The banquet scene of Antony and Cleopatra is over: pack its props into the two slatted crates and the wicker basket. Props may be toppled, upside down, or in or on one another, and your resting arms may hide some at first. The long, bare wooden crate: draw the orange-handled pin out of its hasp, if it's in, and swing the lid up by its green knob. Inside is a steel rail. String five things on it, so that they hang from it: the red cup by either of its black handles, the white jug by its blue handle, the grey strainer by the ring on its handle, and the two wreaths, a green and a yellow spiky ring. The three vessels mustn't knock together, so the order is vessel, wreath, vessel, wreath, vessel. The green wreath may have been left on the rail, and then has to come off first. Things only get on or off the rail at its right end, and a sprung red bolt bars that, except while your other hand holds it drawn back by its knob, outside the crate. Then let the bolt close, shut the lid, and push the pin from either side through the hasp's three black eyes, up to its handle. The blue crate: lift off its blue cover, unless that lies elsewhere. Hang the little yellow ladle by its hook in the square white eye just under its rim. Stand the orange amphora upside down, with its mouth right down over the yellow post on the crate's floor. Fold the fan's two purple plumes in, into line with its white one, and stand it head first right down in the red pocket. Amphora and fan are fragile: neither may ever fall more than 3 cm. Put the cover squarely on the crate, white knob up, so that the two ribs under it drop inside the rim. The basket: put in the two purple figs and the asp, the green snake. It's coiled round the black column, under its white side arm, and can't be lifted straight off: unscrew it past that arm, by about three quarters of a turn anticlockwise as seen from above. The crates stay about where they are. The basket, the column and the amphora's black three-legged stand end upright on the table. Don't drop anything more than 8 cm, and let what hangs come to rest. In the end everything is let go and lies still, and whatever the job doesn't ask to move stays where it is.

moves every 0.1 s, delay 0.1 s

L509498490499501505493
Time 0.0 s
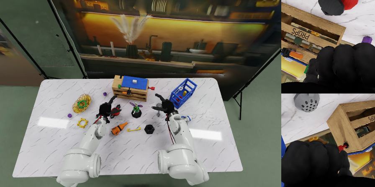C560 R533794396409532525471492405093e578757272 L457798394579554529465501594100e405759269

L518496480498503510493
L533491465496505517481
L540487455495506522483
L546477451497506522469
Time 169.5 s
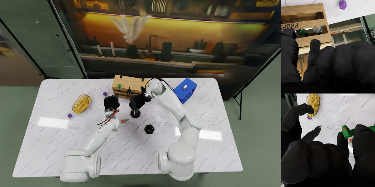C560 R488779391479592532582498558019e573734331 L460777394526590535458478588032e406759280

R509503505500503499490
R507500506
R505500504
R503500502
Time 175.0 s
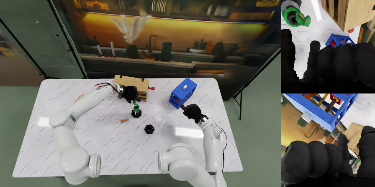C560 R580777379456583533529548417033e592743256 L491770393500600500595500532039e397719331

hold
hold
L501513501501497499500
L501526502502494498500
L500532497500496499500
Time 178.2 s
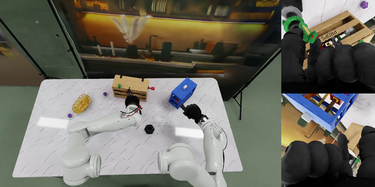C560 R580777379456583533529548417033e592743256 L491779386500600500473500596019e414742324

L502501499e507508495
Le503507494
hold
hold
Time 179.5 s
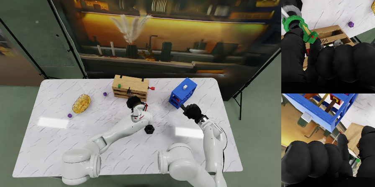C560 R580777379456583533529548417033e592743256 L493779385500600501446499584019e439755311

L499502500e505503494
L499502499
L499502499
L498501499
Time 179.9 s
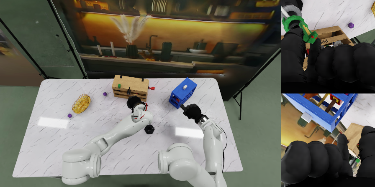C560 R580777379456583533529548417034e592743256 L492779385500600501446499584019e440756309

L498501499
L499501499
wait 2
L498492500
L498484500
L494470502e512504490
L491463503503501498490e513505487
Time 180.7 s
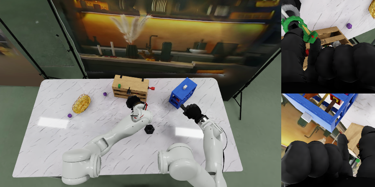C560 R580777379456583533529548417034e592743256 L491774385498600499446499584019e439757307

L469471506508504497490
L447481510513506497490
L432487512516507498490e438513463
L432488511516507498490e436507457
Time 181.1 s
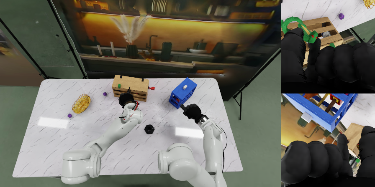C560 R580777379456583533529548417034e592743256 L477766387502599512452491587019e430760300

L430497509515506498490
L429500511516505499490
L429509510516503499490
L431515510515503499490
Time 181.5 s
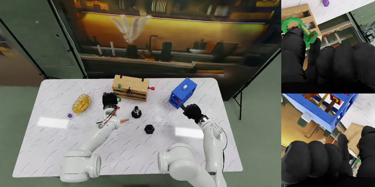C560 R580777379456583533529548417034e592743256 L449766392510593536461470587019e402757281

L431522510513503500490
L431523511514502500490
L430524510513503500490
L431525509510504500490
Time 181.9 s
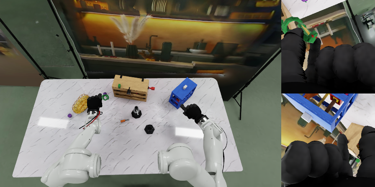C560 R580777379456583533529548417034e592743256 L424775396516584553466455582019e389749267

L430521510509505500490
L430519510508507500490
L430518511508507500490
L429517512508507500490
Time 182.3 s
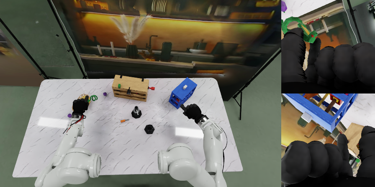C560 R580777379456583533529548417034e592743256 L398784399524576560474445580019e385746267

L442524510506506500490
L452532509505503500490
L477538506503502500490
L492540505
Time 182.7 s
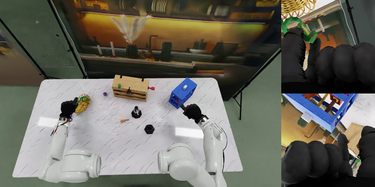C560 R580777379456583533529548417034e592743256 L379796401528572563480440577019e387747278

L501528504
L501516504
L501505503
L502500503
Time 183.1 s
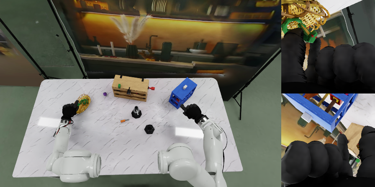C560 R580777379456583533529548417034e592743256 L379805401528572563479440577019e391750286

L503498502500500500520
L503498502500500500520
L503498501501501500515
L501497501
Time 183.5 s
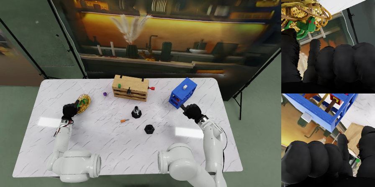C560 R580777379456583533529548417034e592743256 L379805401528572563479440577032e391750286

L502498502
L502499501
hold
L499487497
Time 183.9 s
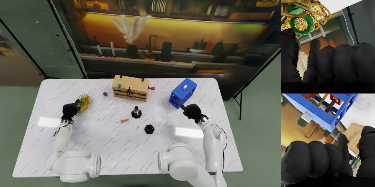C560 R580777379456583533529548417034e592743256 L379805402528572563480440577033e391750286

L497474493
L493466490
L494466489
L497479492
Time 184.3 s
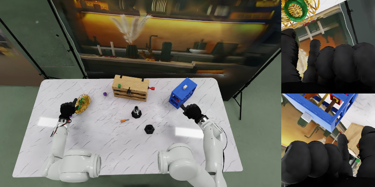C560 R580777379456583533529548417034e592743256 L378793399529572563479440577033e386747278

L499493496
hold
hold
hold
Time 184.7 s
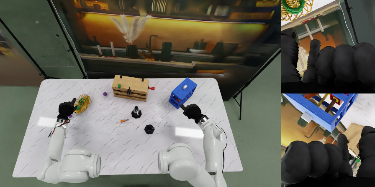C560 R580777379456583533529548417034e592743256 L378791398529572563480440577033e385745273

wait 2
L494502497497495498500
L490505493494491495500
L488509487490487492500
L485511483488484489500
L485510482487483488506
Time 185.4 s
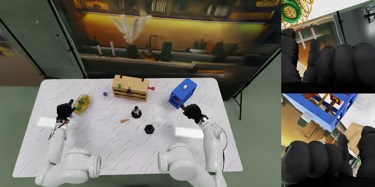C560 R580777379456583533529548417034e592743256 L372795394525577558459454579033e385745267

L484508482487482488506
L484508483488482489506
L484510483488482489500
L484516484487482488505
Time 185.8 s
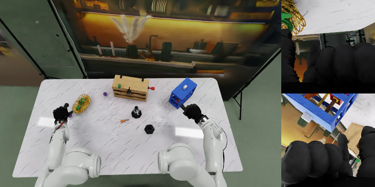C560 R580777379456583533529548417034e592743256 L364800387524583549432478570040e386745260

L484520485488482488500
L487518488491486491500
L490514492493489493500
L494507497496494496500
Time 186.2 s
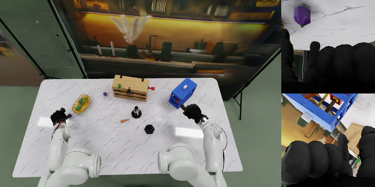C560 R580777379456583533529548417034e592743256 L359808381526587542417498556043e388747259

hold
hold
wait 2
L504513503
L508525506500501500500
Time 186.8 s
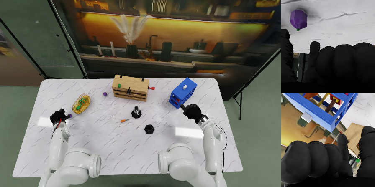C560 R580777379456583533529548417034e592743256 L358809381526587542416499554043e390748261

L510529506
L507524507
L504513505
L503505502
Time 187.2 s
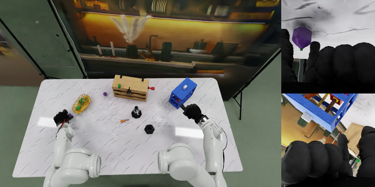C560 R580777379456583533529548417034e592743256 L361819383527587541416500555043e392751265

L501500501501500500460
L501500500500500500460
L501500500500500500481
L500500500500501500481
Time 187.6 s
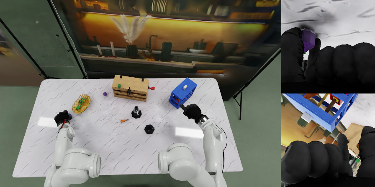C560 R580777379456583533529548417034e592743256 L361819384527587542416500555022e393752265

L500500500500500500481
L499491500
L500482500
L499476500
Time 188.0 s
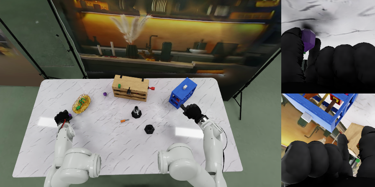C560 R580777379456583533529548417034e592743256 L361816384527587541416500555022e392751264

L499476500
L499485500
L499494500
hold
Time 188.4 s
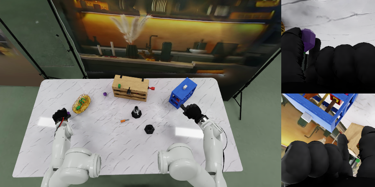C560 R580777379456583533529548417034e592743256 L361810384527587542416500555022e390749262

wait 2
L499494502499507503490
L498489503499514507490
L496483504498520510490
L496482504497524512490
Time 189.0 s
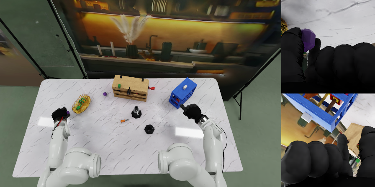C560 R580777379456583533529548417034e592743256 L361806385528590535428495569022e385744263

L498480505498525513490
L501482505498525512490
L507486504497526511490
L509487504498526512490
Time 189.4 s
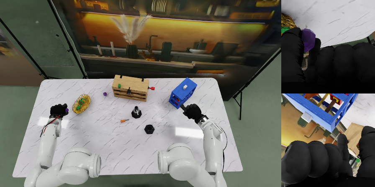C560 R580777379456583533529548417034e592743256 L363798387523595522460488591022e376735265

L514488504499526511490
L517490504499526510490
L519492506499526511490
L520493507499526512490e492486523
